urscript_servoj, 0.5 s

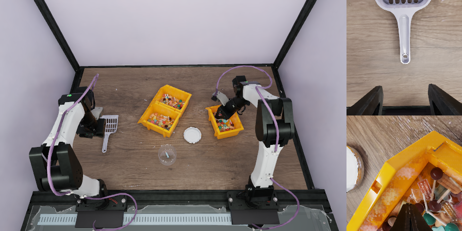R joints 3 116 81 -52 -30 -42, 377 -201 53, 1 49 -87, 71 -61 -34, 0. L joints 5 85 67 -73 0 6, 240 332 135, -2 0 -100, 0 -100 0, 45. Camera -167 4 965, 52 1 -86, -1 -100 -1
servoj([0.0494, 2.0274, 1.4107, -0.8999, -0.5243, -0.7394]) # right
rq_move(255) # right
servoj([0.0936, 1.4851, 1.1718, -1.2744, -0.0066, 0.1078]) # left
rq_move(124) # left

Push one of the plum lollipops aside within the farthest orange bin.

servoj([0.0782, 1.9580, 1.2832, -0.6760, -0.5107, -0.1430]) # right
